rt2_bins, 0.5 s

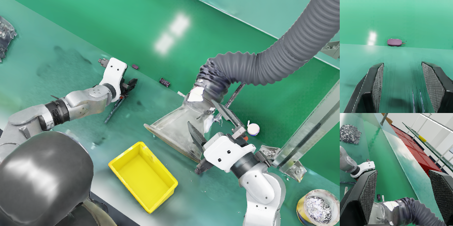R 291 -102 344, 37 93 -2, 79 -30 53, 56. L 426 203 23, 84 6 -53, 8 -100 1, 42. Camera 14 -213 964, 36 24 -90, 55 -83 0

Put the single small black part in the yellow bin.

0 128 128 128 128 128 128 82 143 136 135 132 124 131 124
